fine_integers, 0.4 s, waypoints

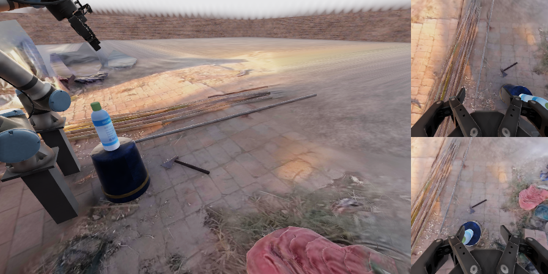R 368 -250 790, 48 2 -88, 4 -100 -1, 88. L 391 276 781, 46 -2 -89, 1 -100 2, 88. Camera 353 -1073 848, 43 74 -52, 86 -50 0
36834,-24957,79015,-30302,-530,-7714,8760,39092,27612,78053,30311,280,7403,8760

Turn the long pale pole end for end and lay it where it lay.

36834,-24957,79015,-30302,-529,-7714,8760,52789,34127,76185,30351,-190,5868,8760
